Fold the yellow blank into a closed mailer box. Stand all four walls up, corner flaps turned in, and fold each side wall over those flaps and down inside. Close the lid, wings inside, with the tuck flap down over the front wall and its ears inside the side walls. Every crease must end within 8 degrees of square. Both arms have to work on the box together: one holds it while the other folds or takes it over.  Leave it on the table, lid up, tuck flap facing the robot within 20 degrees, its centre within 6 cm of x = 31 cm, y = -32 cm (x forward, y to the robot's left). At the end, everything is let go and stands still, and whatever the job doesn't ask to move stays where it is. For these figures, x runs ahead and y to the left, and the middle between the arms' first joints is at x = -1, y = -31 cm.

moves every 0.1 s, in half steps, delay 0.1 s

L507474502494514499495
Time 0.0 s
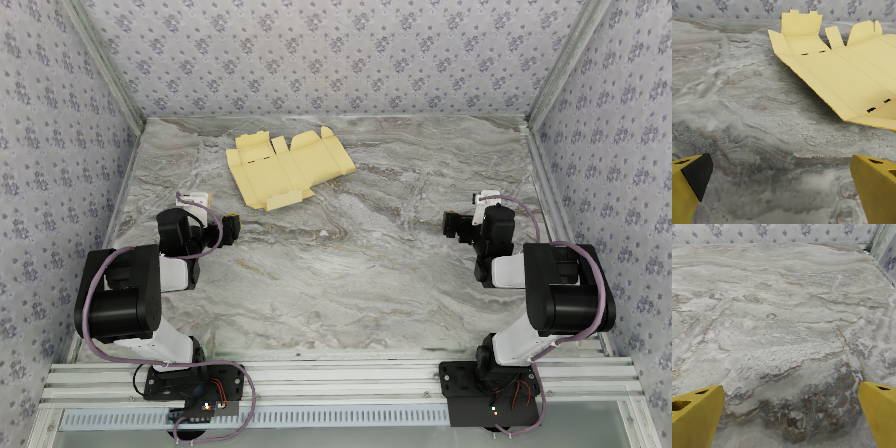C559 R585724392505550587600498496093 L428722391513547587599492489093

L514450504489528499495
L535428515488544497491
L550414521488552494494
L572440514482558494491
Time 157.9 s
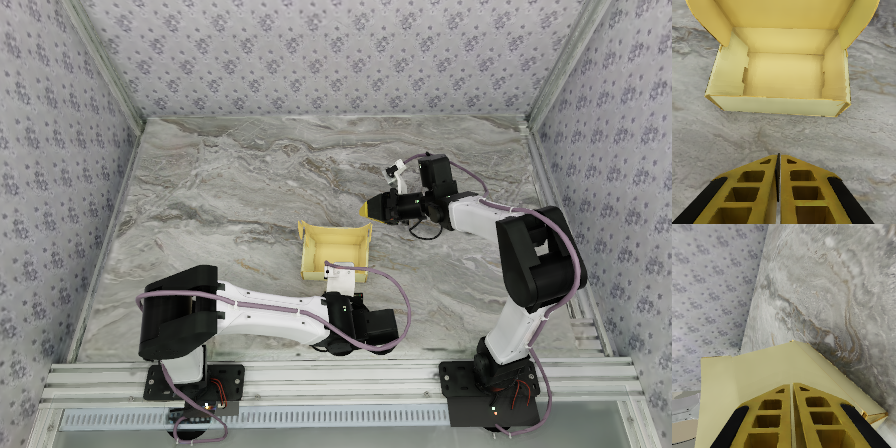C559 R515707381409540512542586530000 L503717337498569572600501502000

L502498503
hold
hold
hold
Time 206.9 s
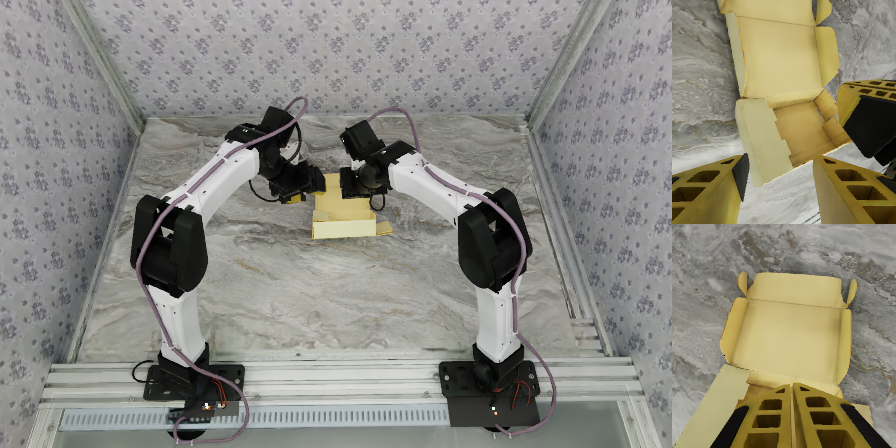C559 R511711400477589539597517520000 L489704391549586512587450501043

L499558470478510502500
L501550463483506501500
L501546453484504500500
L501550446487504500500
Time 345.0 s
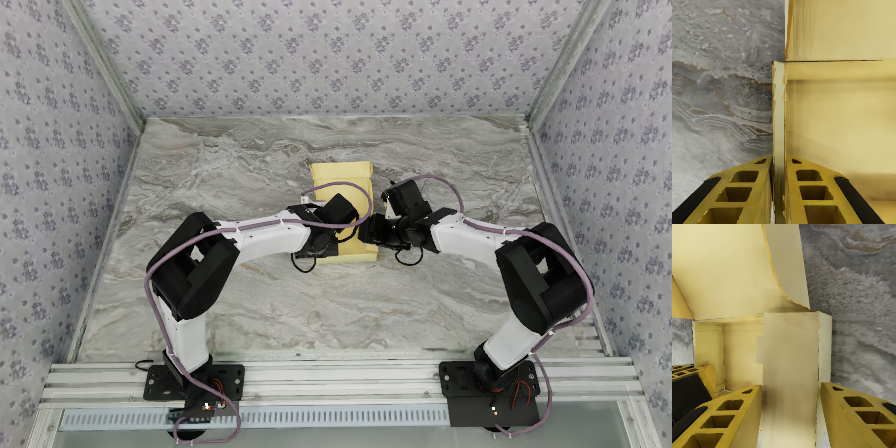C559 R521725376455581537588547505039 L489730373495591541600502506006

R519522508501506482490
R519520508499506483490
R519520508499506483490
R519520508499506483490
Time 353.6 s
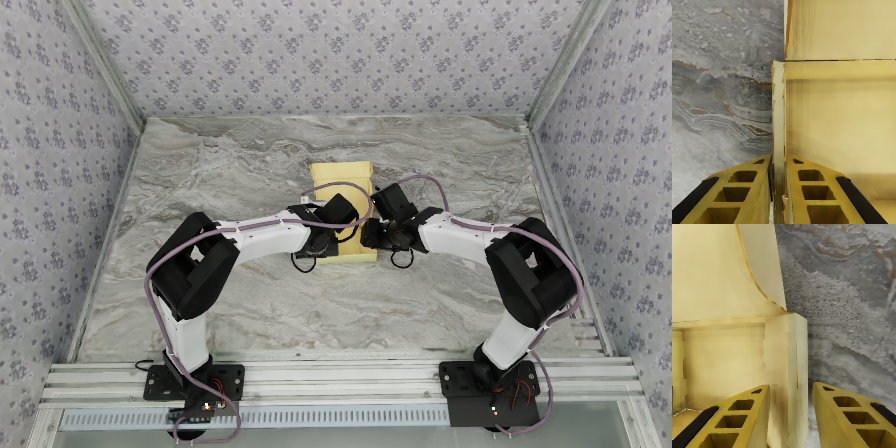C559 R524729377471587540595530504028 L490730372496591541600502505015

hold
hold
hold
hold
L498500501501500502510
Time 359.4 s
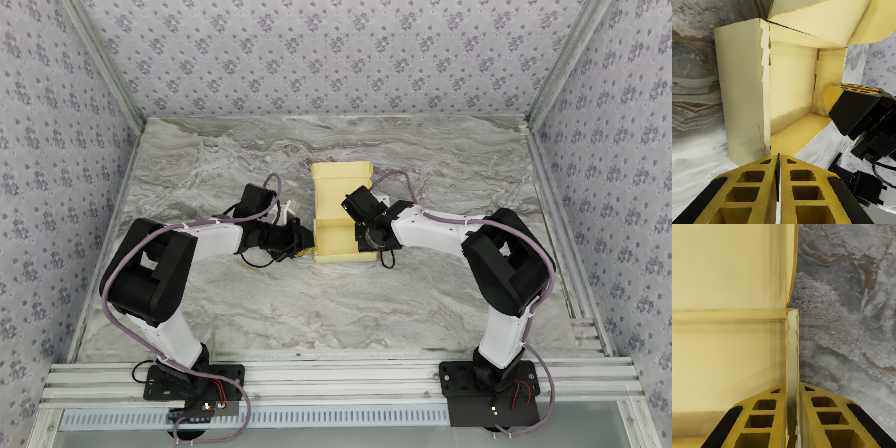C559 R525731377500591542600498504006 L491723368579561512560420506000

L501508504506502498500
R499502498498500501519 L500506503
R499500498498500501519 L498504501
R499500498498500501515 L498504501
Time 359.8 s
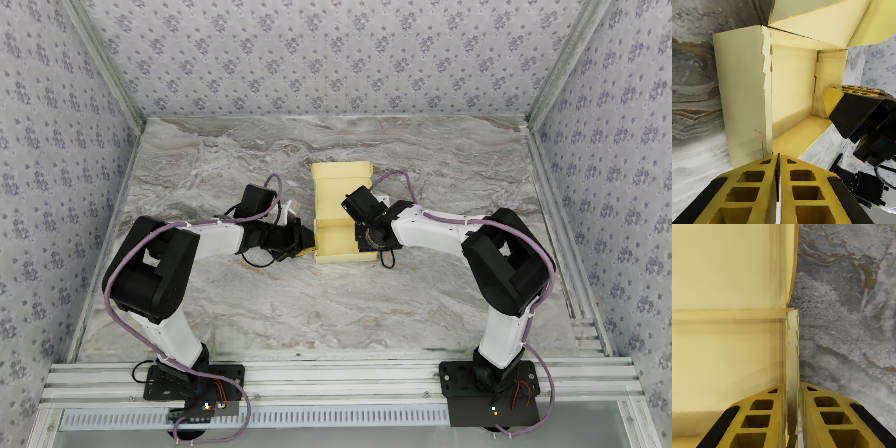C559 R525731377500591542600498504023 L491724369579560513560420504000

L497504500
L499504498
L499504498
R499494496 L497504500
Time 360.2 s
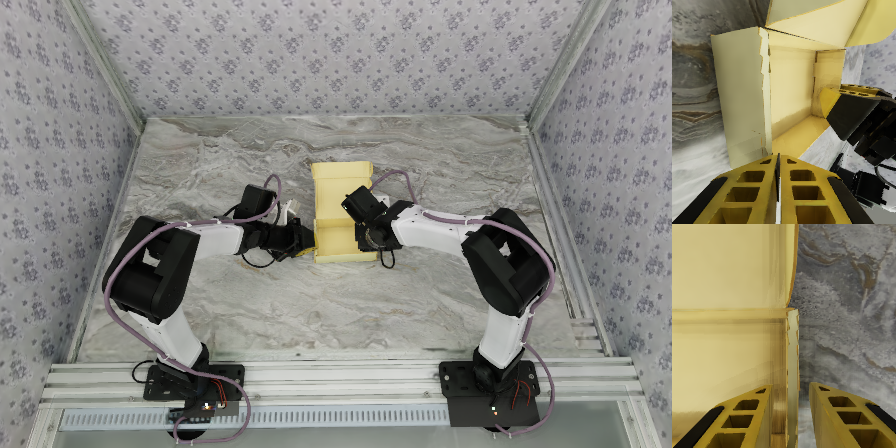C559 R525731377500591542600498504023 L491724369580559513559419503000

R498486491 L497504500
R499460480 L497504500
R502432468 L499504498
R500420464 L497504500
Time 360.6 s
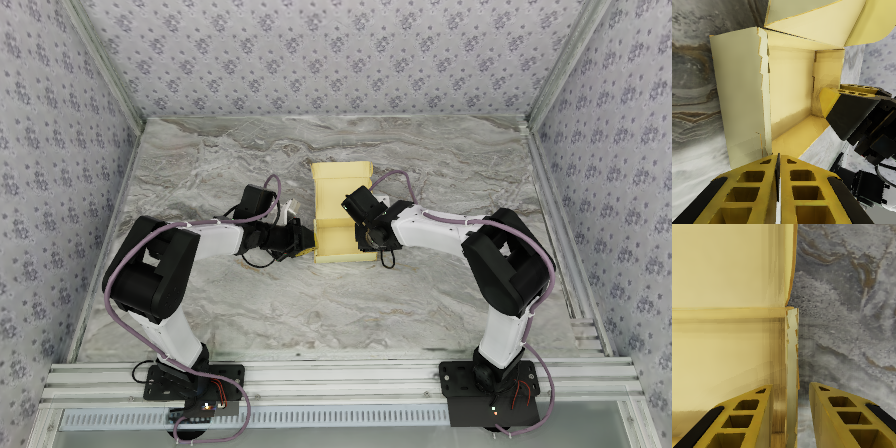C559 R526730376501591541600497504023 L491724369580559513559419502000

R511410476499494518509 L499504498
R525412490496490534509 L499504498
R541420506492486545514 L499504498
R554436516489482547509 L499504498
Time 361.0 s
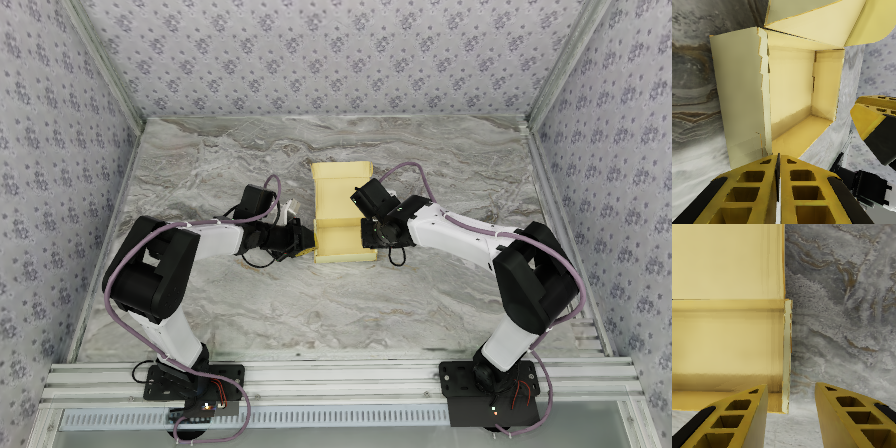C559 R528718374491591541600507506033 L491724369580559513559419502000

R538456526487476548514 L499504498
R522466531487470551510
R502468542489466554514
R489464557493466559509
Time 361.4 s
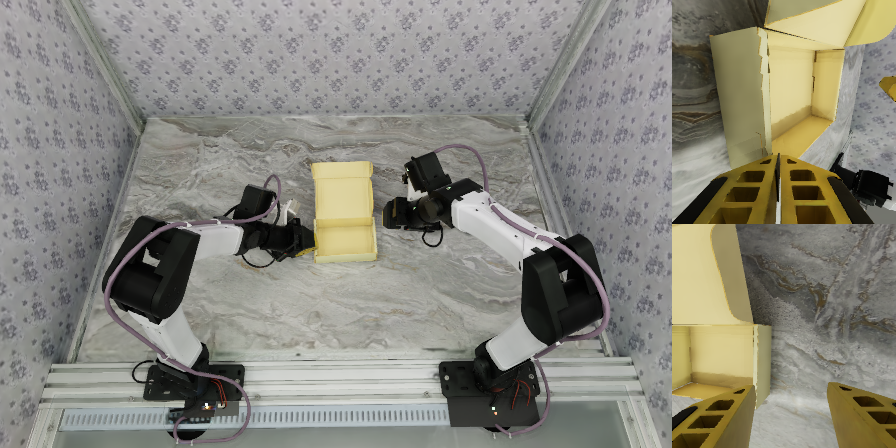C559 R539713380470589535595529507051 L491724369580559513559419502000

R475464571494464561514
R467464575496466562509
R462466574499468562514
R458468569497468564509
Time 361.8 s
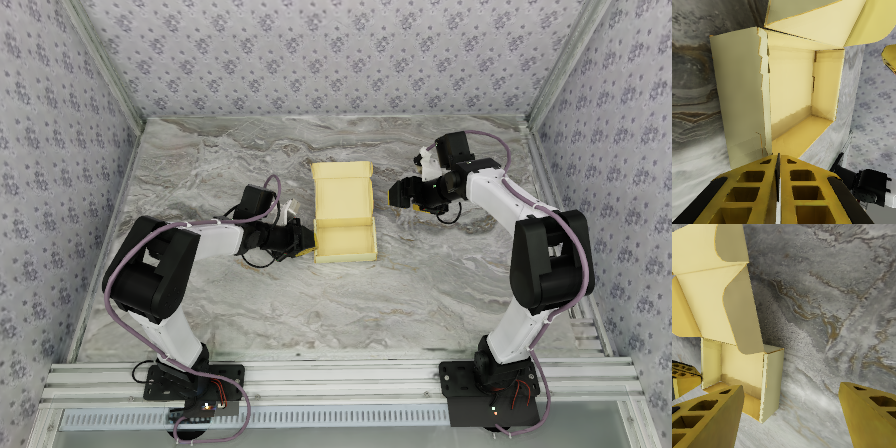C559 R540712392446580526584553514067 L491724369580559513559419502000

R453470566497470564514
R451470567495472565509
R460470540497478548506
R461472531496480547510
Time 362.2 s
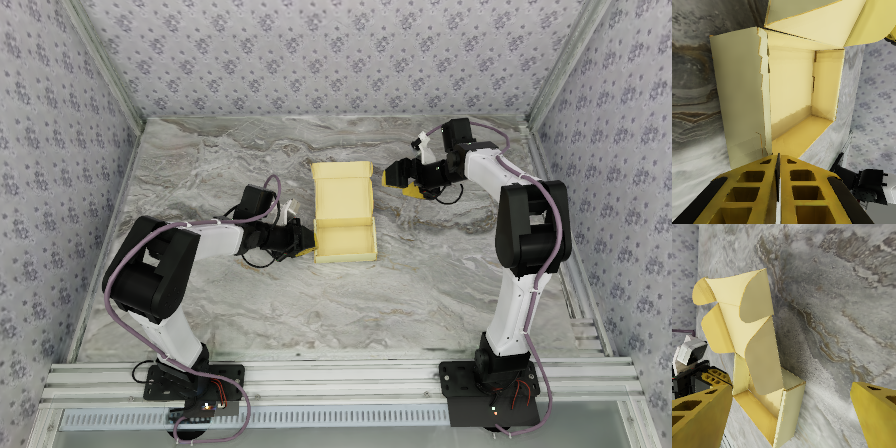C559 R535713404425564517566572520082 L491724369580559513559419502000

R461472525496482544509
R461474534496482544505
R473480524496486534500
R474480516498490527500
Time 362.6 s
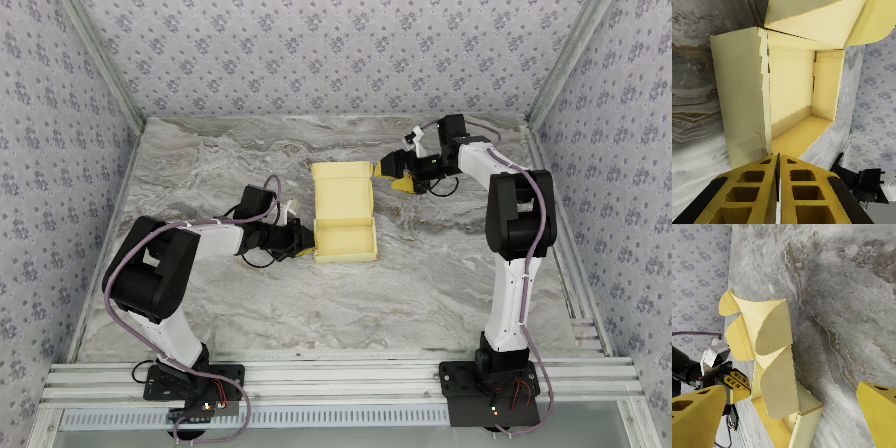C559 R530713409414550509550583522091 L491724369580559513559419502000

R475478510501494520500
R472478512501494517500
R472484517501496514500
R471488518503496513500
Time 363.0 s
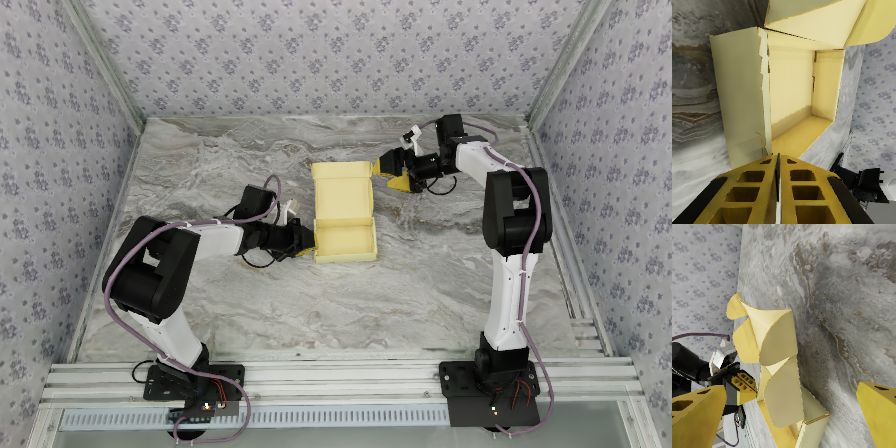C559 R529713410412547509547585522091 L491724369580559513559419502000

R467486516503494513500
R464484516503494513500
R468484515503494513500
R473482511504494512500
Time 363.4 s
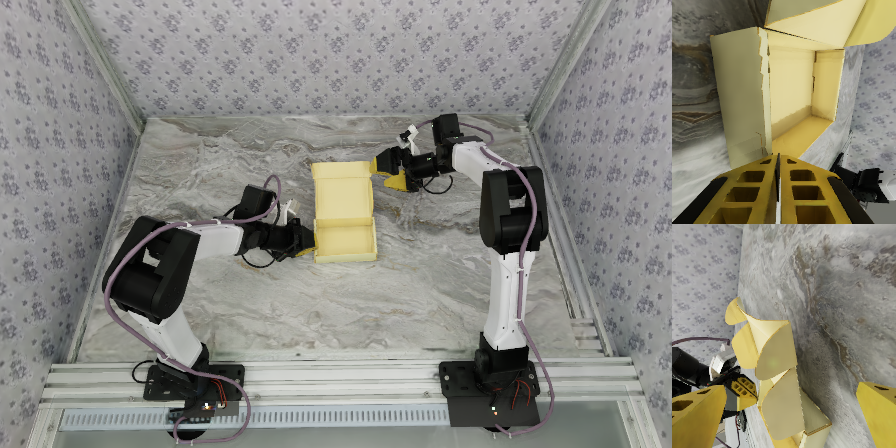C559 R527713411412546508547586521091 L491724369580559513559419502000

R479482509503494510500
R481480508503494510500
R481482508503494510500
R481484505502494512500
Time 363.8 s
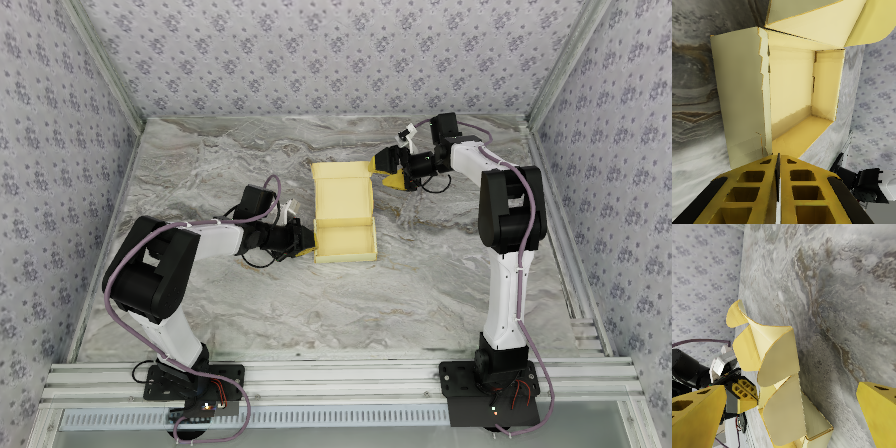C559 R526713412411545509546586522091 L491724369580559513559419503000

R484488502502496509500
R488490502502498506500
R495492504
R500496503
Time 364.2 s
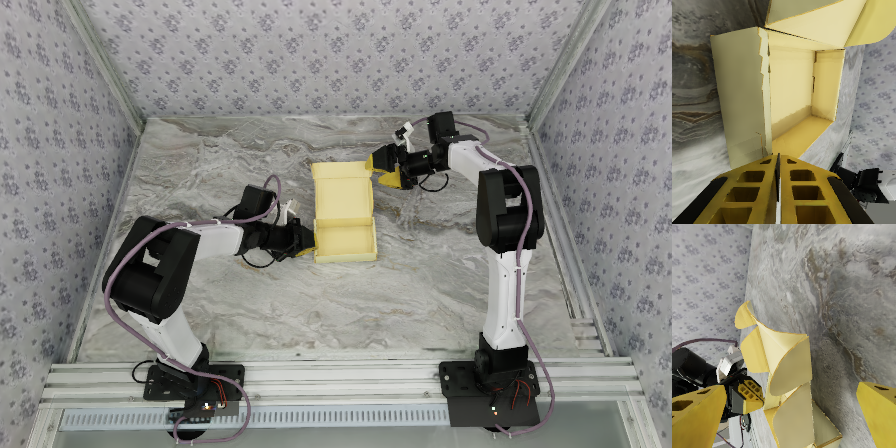C559 R524712412410542507543588523091 L491724369580559513559419503000

hold
hold
hold
hold
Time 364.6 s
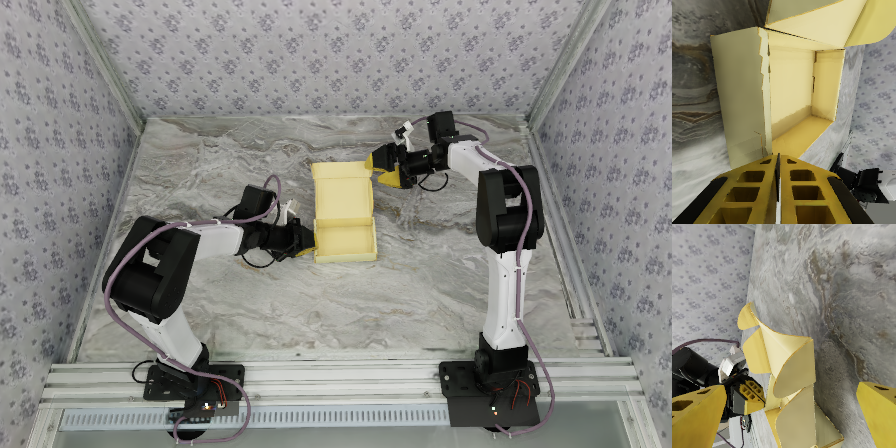C559 R524711413409541507542588524091 L491724369580559513559419503000

R478500497
R453500496500498500500
R441500493
R440502492
R466502496
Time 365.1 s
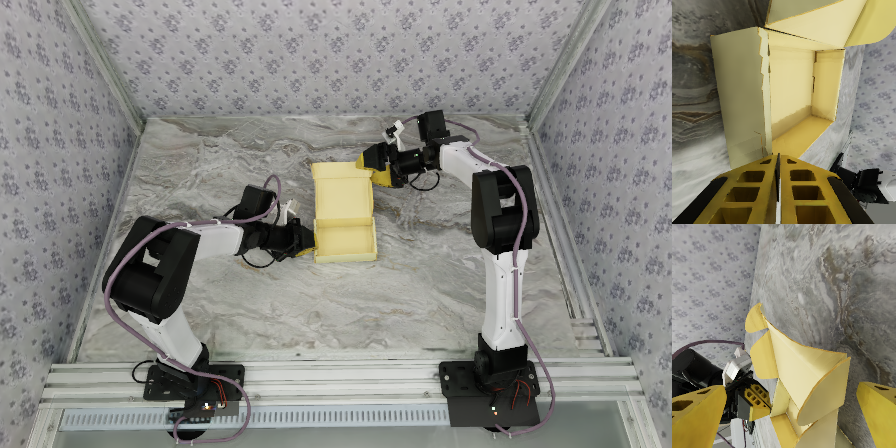C559 R515709411408539504539588525091 L491724369580559513559419503000

R492504499498506494500
R508498497498508494500
R509488493499508493500
R510480487501506494500
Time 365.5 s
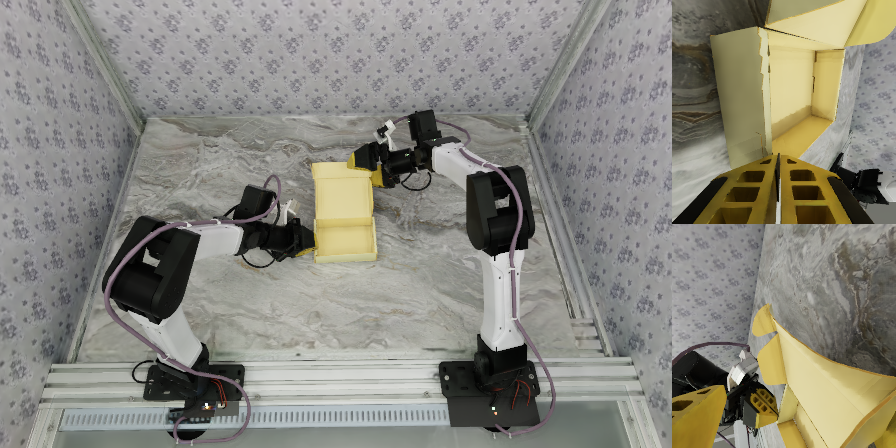C559 R513709411408539504539589524091 L491724369580559513559419503000

R511470481502506493500
R509458475503504495500
R509448470505504493500
R509448463503504495500
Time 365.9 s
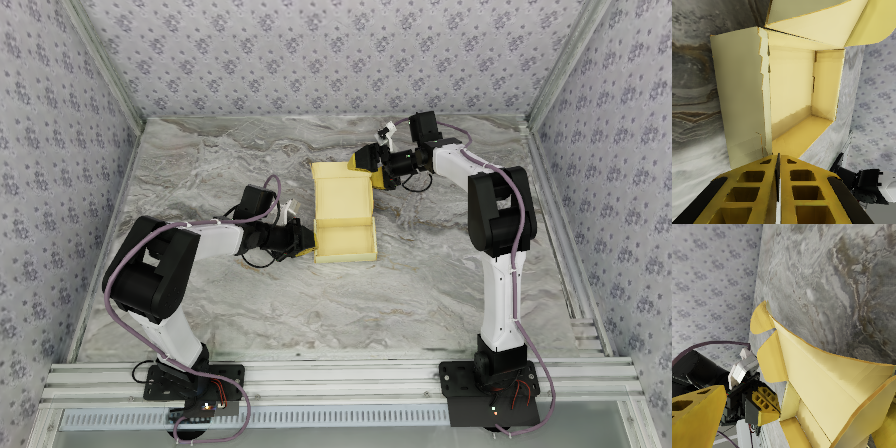C559 R513707410408539505539589523091 L491724369580559513559419503000

R508452455502504493500
R507460451501504494500
R507464448501504494500
R506470447501504494500
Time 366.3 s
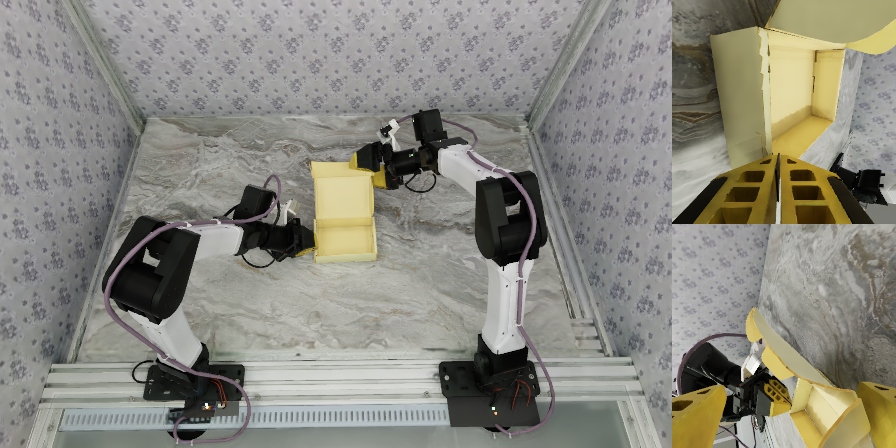C559 R514702405408539505539589524091 L491724369580559513559419503000

R506472447501504494500
R506474449503504495500
R504476451505504496500
R505480452506504495500
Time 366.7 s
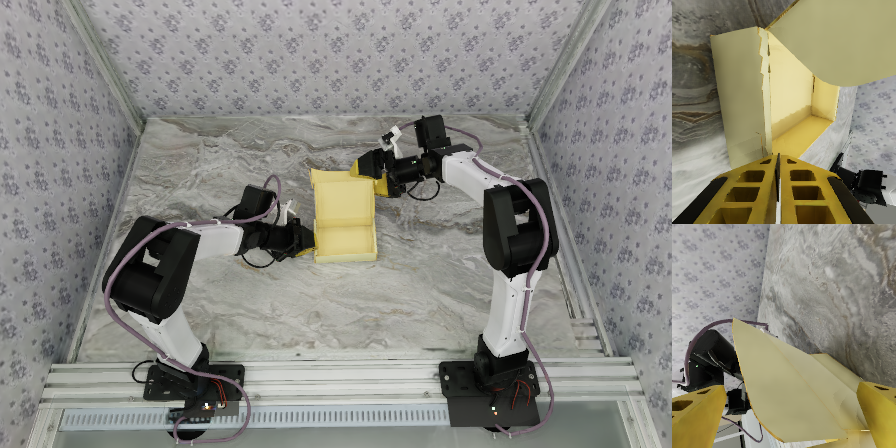C559 R514700398408540504540589522091 L491724369580559513559419503000

R505484455506504495500
R505486458506504495500
R506488459508504497500
R506490462508504497500
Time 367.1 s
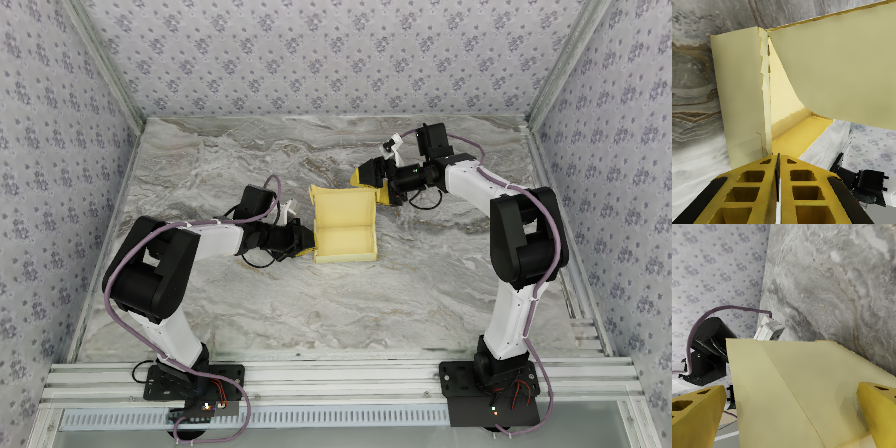C559 R514700391408540504540589521091 L491724369580559513559419503000

R507490464508504497500
R505488468509504495500
R506488469509504495500
R507486479509504495500
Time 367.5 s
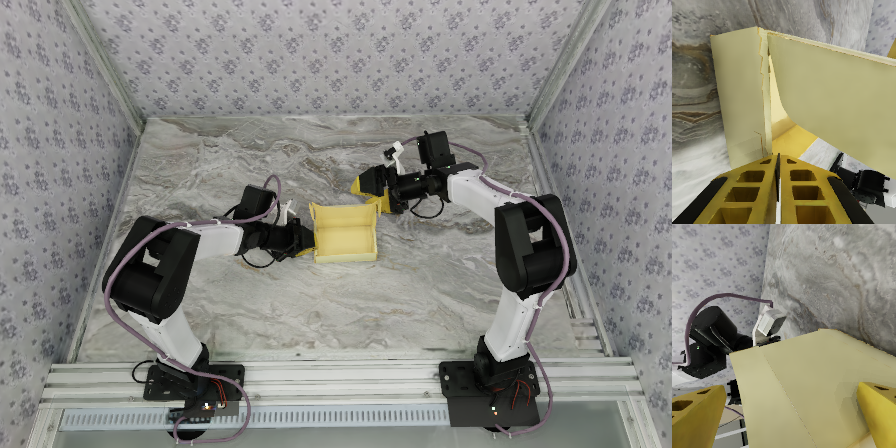C559 R514700386408540504540589521091 L491724369580559513559419503000

R506488488508504497500
R507490492506504495500 L493488498
R507492492506504495500 L488476494
R507492492506504495500 L484468482
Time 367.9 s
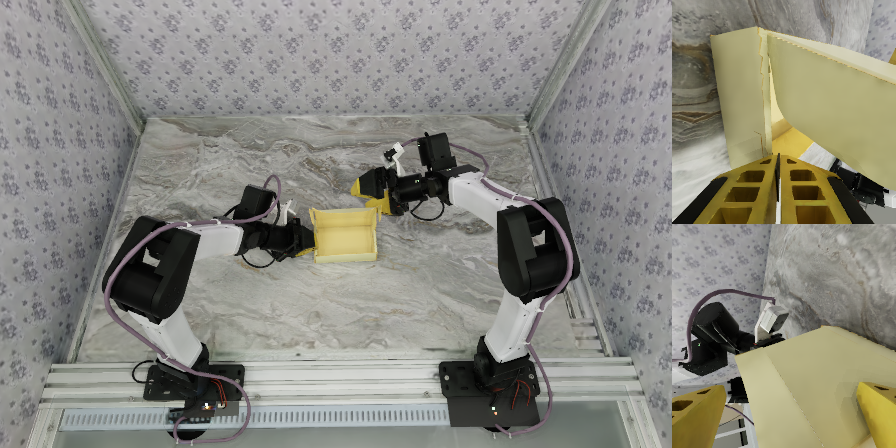C559 R514699385408540504539589522091 L491724369580559513559419503000

R507492492506504495500 L479462471
R505492493505504496500 L485458458508500507500
R502496496 L490452459516498510500
L501446466528496519500
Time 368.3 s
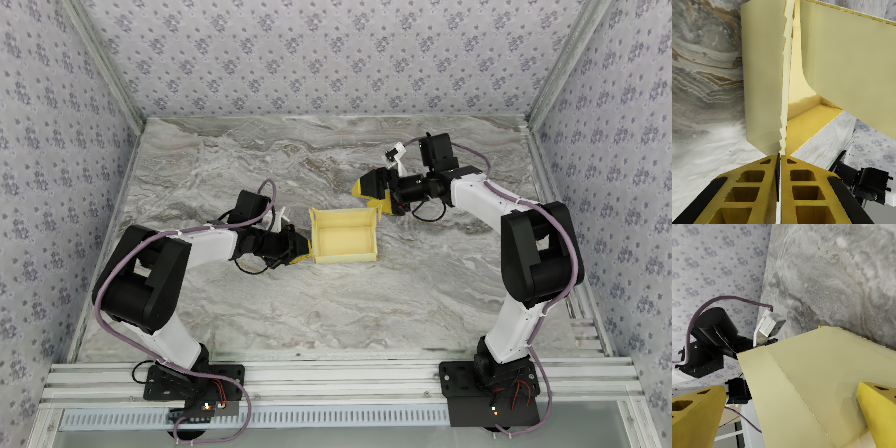C559 R515698384409541506541588524091 L487725363576564512563423509000

R500506500 L514434476539494523500
L522432483544492526500
L520440487545486528500
L521446491545482531500
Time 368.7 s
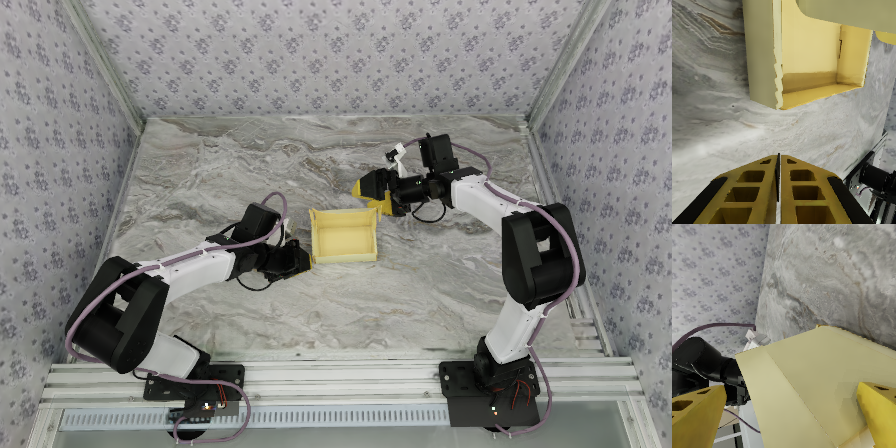C559 R515698384409541507542588523091 L488723353562576520577437500000

L523450494545480531500
L530448502545478531500
L532444508548476528500
L541434519548474525500
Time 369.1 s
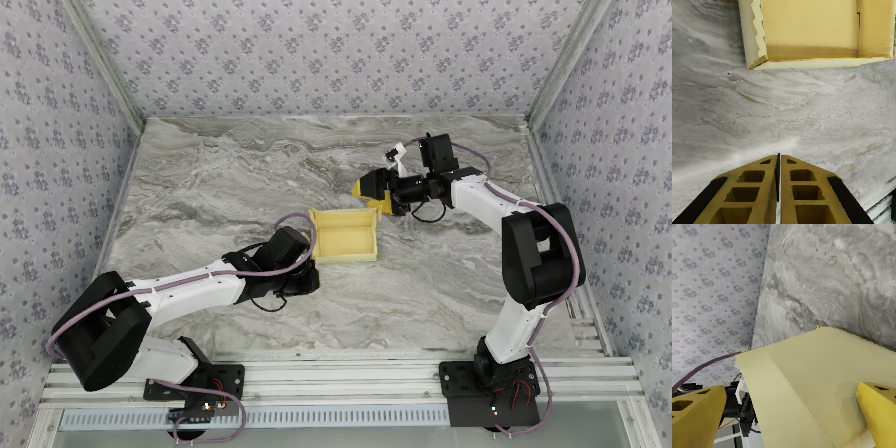C559 R515698384409541507542588524091 L490725345541585532591459493000

L552428527550474521500
L558434531549472523500
L557440526549474523500
L552442527545474521500
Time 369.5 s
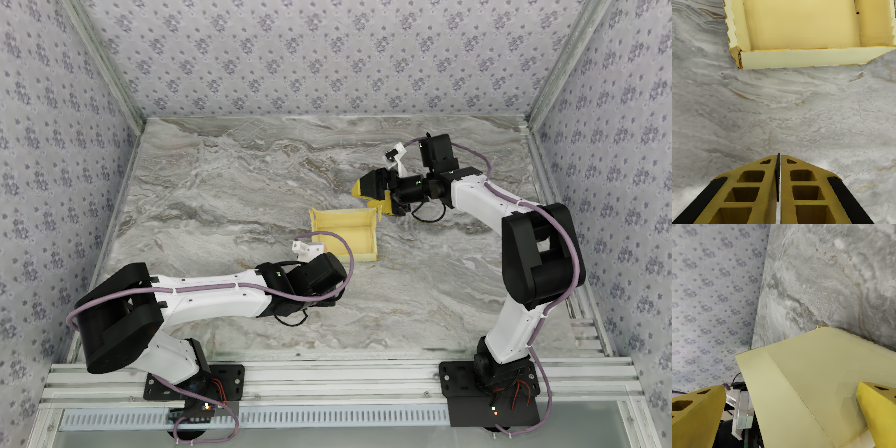C559 R515698384409541507542588524091 L497724343520584550598481493000

L550440527541476513500
L544440526537480509500
L534442524528484500500
L532446521524488499500
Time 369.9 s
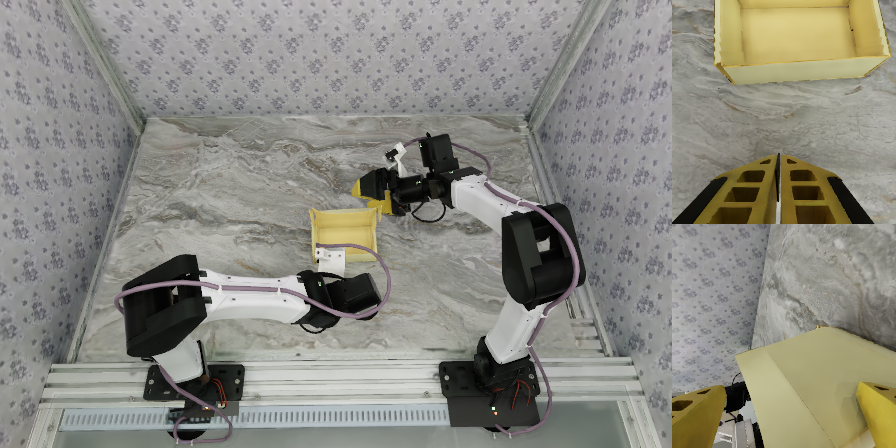C559 R515698384409541507542588524091 L501723344506579562600494497000

L535448518520490497500
L542450515522492498500
L546452512522492498500
L544454514522492498500
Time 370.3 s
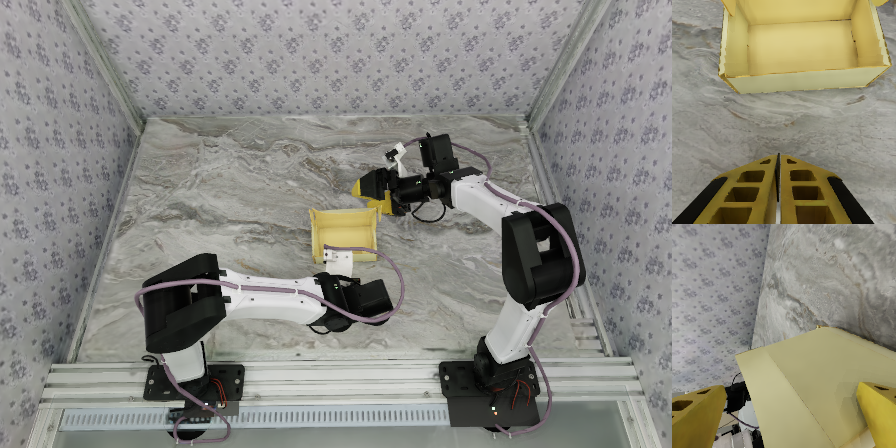C559 R515698384409541507542588524091 L503723345498574567600502500000

L538454513519492495500
L532454511514494492500
L526452510511496488500
L527452509510498487500
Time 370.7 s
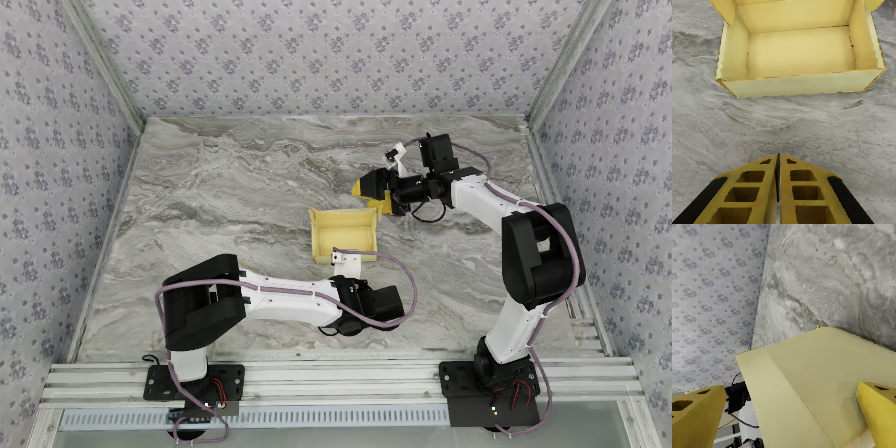C559 R515698384409541507542588524091 L504723346493571570600507503000

L530454509512500486500
L532454508510500484500
L528460506509500485500
L519470505506500488500
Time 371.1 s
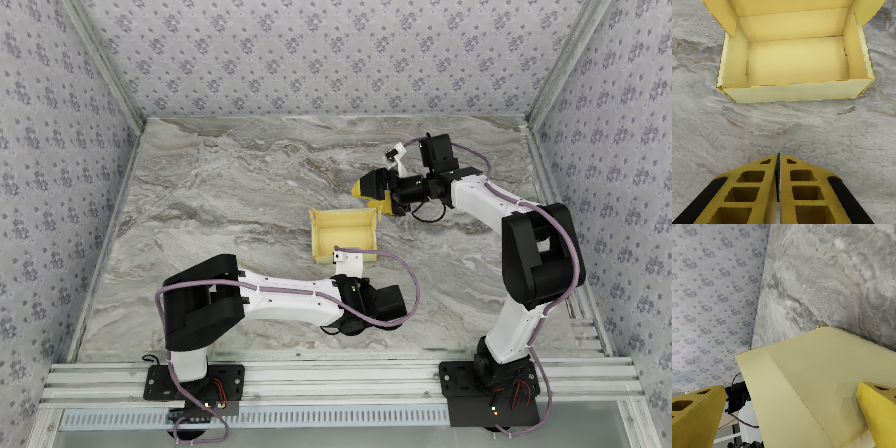C559 R515698384409541507542588524091 L506720346494570572600505504000

L511480504504500492500
L507484502502500493500
L506486501501500494500
L506488501501500494500
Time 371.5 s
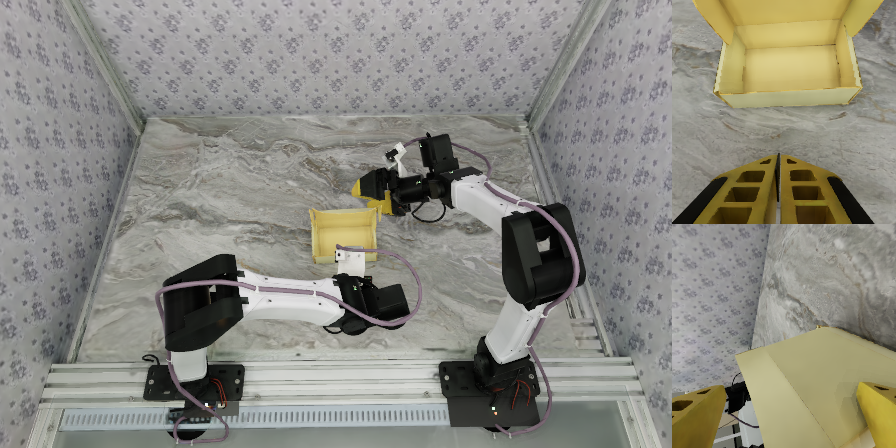C559 R515698384409541507542588524091 L507719347495568573600504504000

L506490501
L503496500
hold
hold
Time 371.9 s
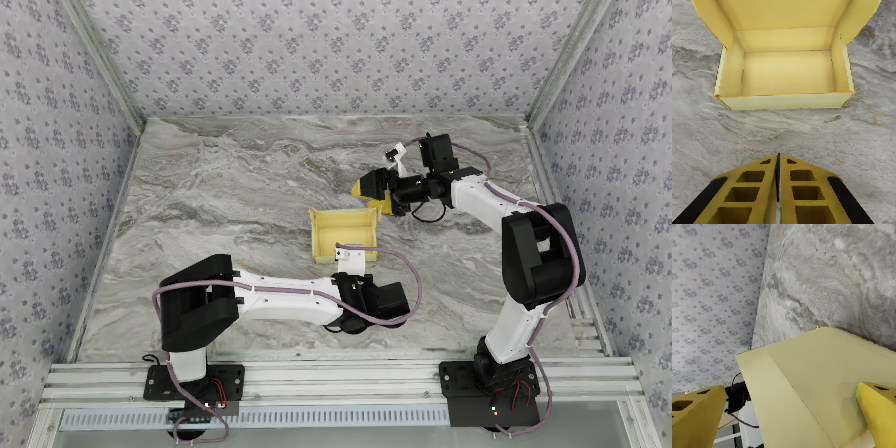C559 R515698384409541507542588524091 L508717347496568573600502504000

hold
R510496523 L482492506487496500515
R522492544 L461484515476492501515
R525494554500496500488 L444478519465490505526
R529498553502494499488 L431482522456488509515
R529508536499490498479 L426492513452490513523
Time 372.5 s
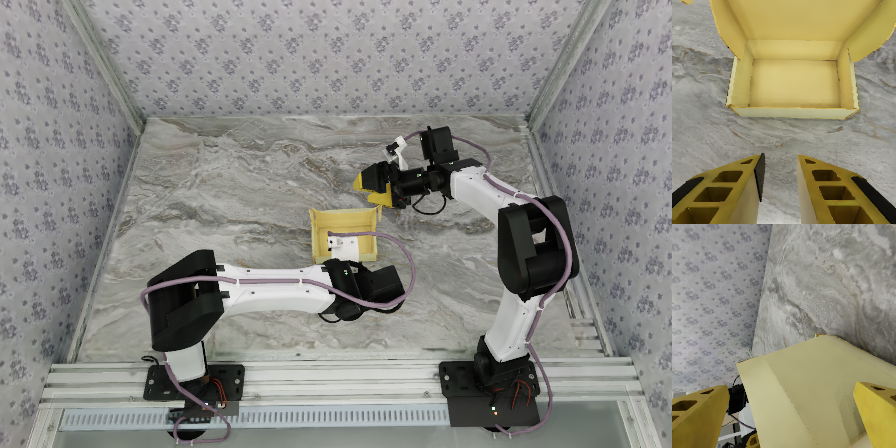C559 R517697391409541506541588525080 L503711352494574567599498511028

R527514524496488498486 L424500504447494517515
R526520520496486498479 L443508492451538541508
R526522520497486500486 L462514481457582565500
R525526516497486500479 L480518475461620579500
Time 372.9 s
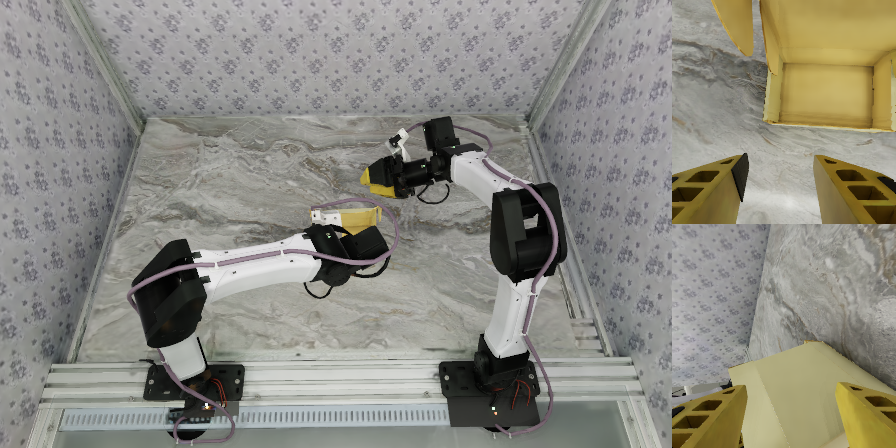C559 R519700395409541501540587528054 L495709356488583555599512504043

R526528513497486500486 L487516477464636587500
R526528510497488500479 L491514482466644589500
R525528509496488501486 L490514485467648590500
R525528509496488501479 L493514485465650591500
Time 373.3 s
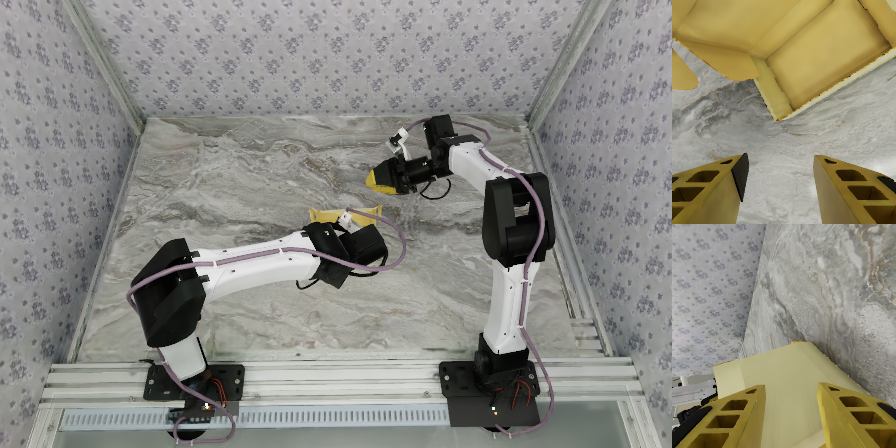C559 R521704398409542497539587531031 L494709355487584553576543451043

R523528510496486501485 L493512485465650591500
R523530507494486499478 L493512485465650591500
R525530503493486501486 L494512487465650591500
R522520495493492501500 L496512485467652590500
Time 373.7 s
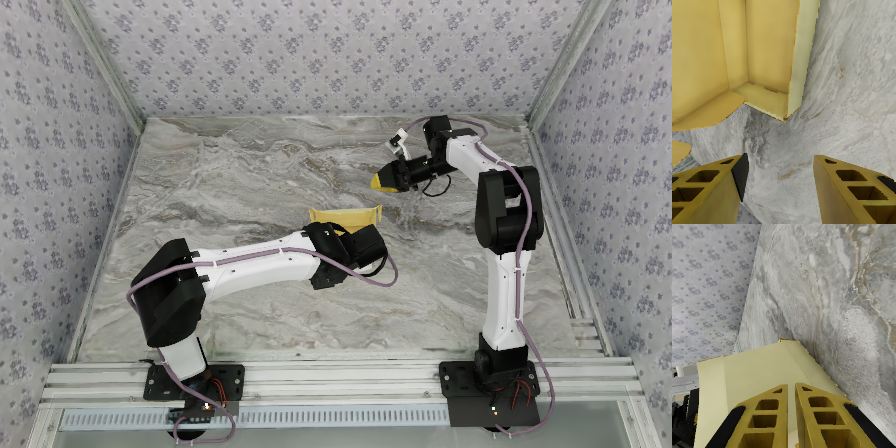C559 R523709401410542491537586535001 L493709355487584553505554416043

R518508491491496502500 L497512487467652590500
R514498489491498502500 L495516504470624575500
R511496491491498502500 L494518518474596557500
R511496494491500502500 L494524531478574543500
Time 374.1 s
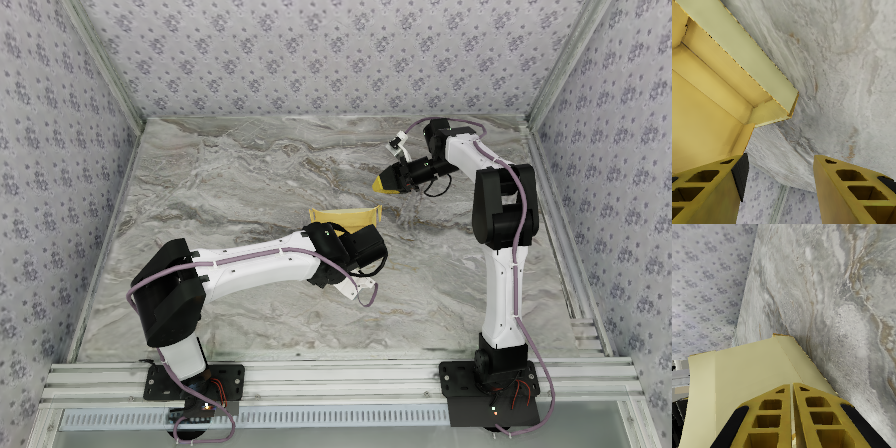C559 R524712401410542489536586536000 L493709355487584552430530435043

R512496496491500502500 L497530541479562535500
R510498497491500502500 L501540537481554531500
R508502497493500501500 L505548529480548526500
R502504493494500499500 L507554522480542523500
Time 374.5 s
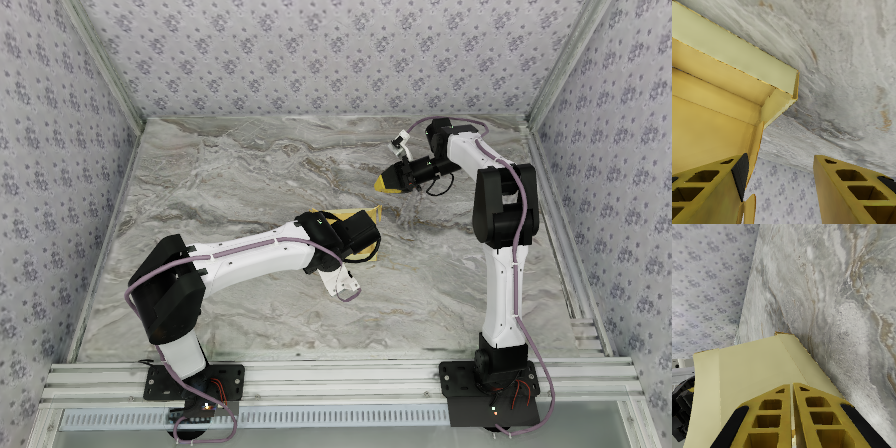C559 R525711401410541488535587535000 L491709361486584553415517451043

R501502494 L507554512481530518500
R498500497 L505554506481526515500
L502556503482524512500
L500558503481522515500
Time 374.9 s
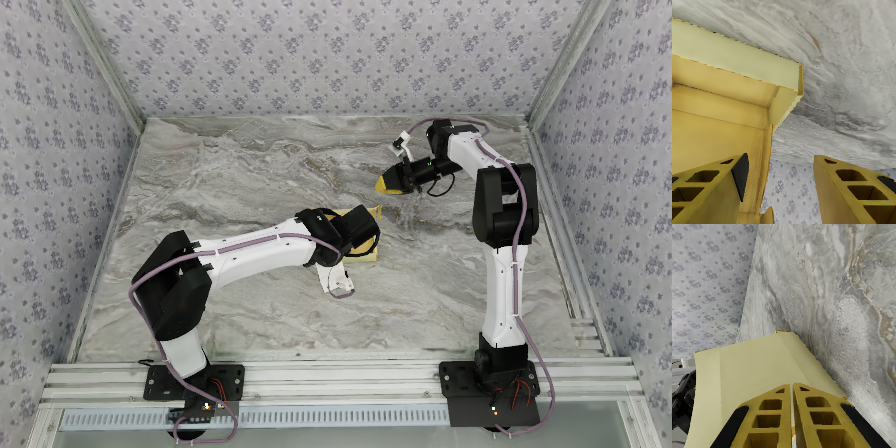C559 R526711401410541487535588533000 L492710365488583554407510464043

L495564504481522515500
L493570501480522516500
L490570497480518516500
L489566493480514513500
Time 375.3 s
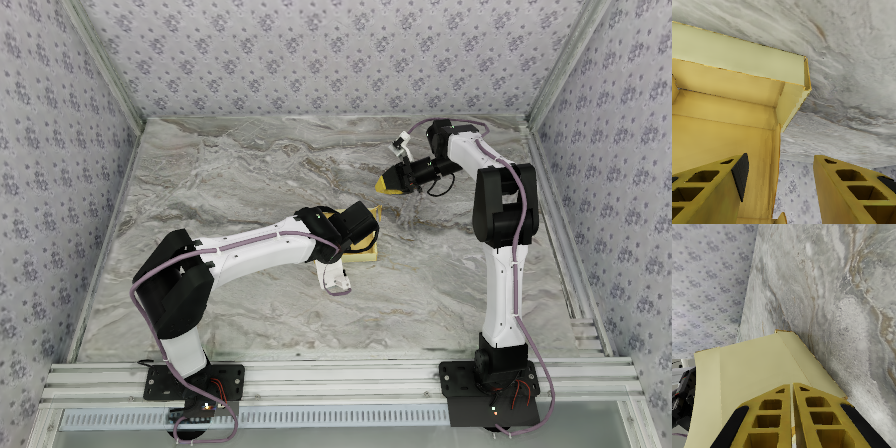C559 R526711401410541487535588533000 L492711367489583555405507471043

L491562489480510511500
L490560487480506511500
L489558486479504509500
L489558486481504508500
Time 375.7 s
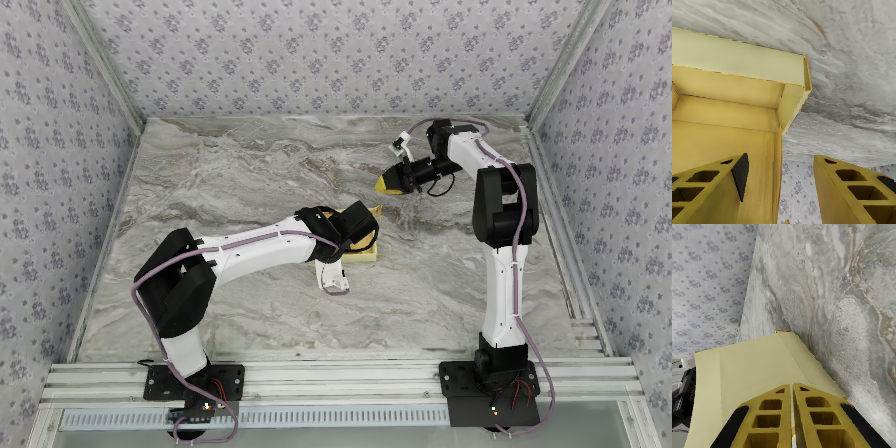C559 R526711401410541487535588533000 L493713367489584554404504474043

L490550487483504508500
L494530489488504504500
L501512494
hold
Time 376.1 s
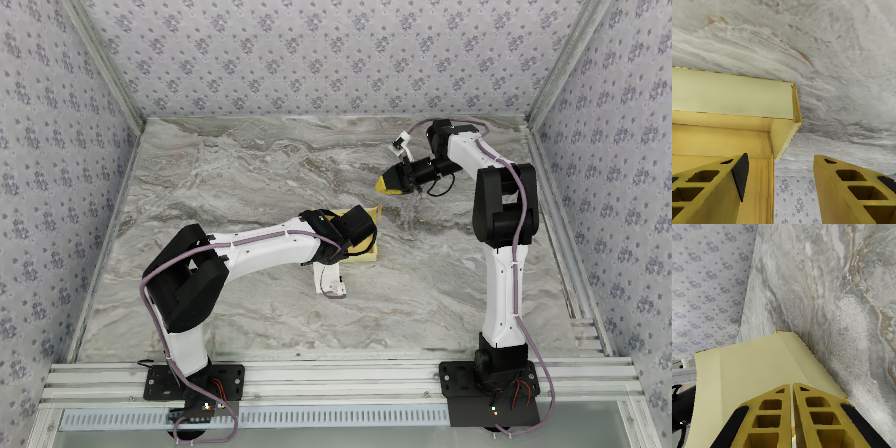C559 R526711400410541487536588532000 L492719366487587548403500475043

hold
hold
hold
hold
